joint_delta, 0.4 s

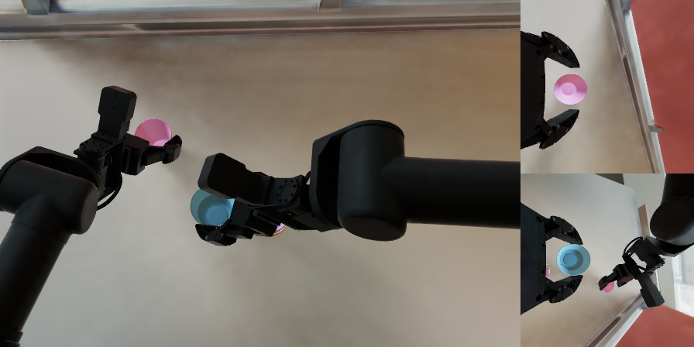R joints -62 -28 93 -108 -67 40 -14, 346 119 196, 20 61 -76, 95 -30 0, 75. L joints -16 33 -27 -84 32 41 -4, 529 246 86, 60 -23 -77, -36 -93 0, 99. Camera 161 40 971, 29 -1 -96, -3 -100 0

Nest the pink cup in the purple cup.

R510569565654622410653459 L498495497515497490495436
